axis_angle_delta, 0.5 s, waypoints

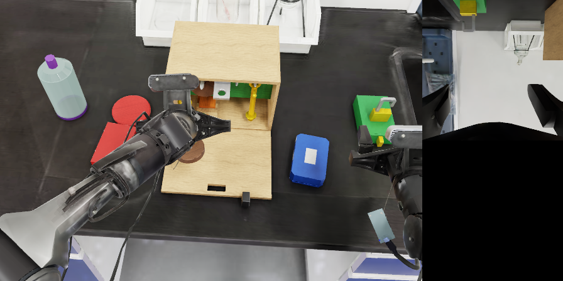R 461 -306 221, 96 -1 -27, 1 100 -1, 88. L 497 62 174, 68 -5 -73, -2 100 -8, 11. Camera 17 -17 816, 56 4 -82, 7 -100 0

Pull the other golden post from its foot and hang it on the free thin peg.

right position: 0.0 0.0 0.0; rotation: 0.12 0.29 0.95 0.1; gripper: 8.8
left position: 2.2 -5.8 -4.3; rotation: 0.48 -0.39 0.78 9.5; gripper: 0.0
